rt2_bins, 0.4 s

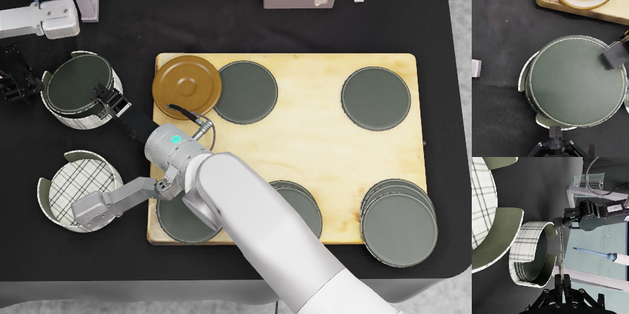R 481 16 81, 60 72 -34, 22 26 94, 4. L 512 128 44, 7 -25 -97, -96 -27 0, 0. Camera 157 -201 873, 29 3 -96, 3 -100 -2

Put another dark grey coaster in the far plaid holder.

0 129 129 123 128 128 128 255 127 129 124 129 129 128 255
